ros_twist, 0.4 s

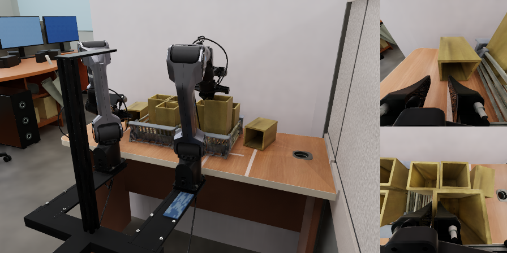R 291 -121 189, 46 0 -89, 1 -100 0, 7. L 312 317 60, 87 10 -48, 11 -99 0, 38. Camera -770 -462 515, 87 35 -36, 37 -93 0

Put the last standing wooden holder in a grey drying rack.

right_twist: {linear: {x: 0.001, y: -0.008, z: -0.060}, angular: {x: 0.00, y: 0.00, z: 0.00}}
right_gripper: {position: 0.000}
left_twist: {linear: {x: 0.000, y: 0.000, z: 0.000}, angular: {x: 0.00, y: 0.00, z: 0.00}}
left_gripper: {position: 0.038}
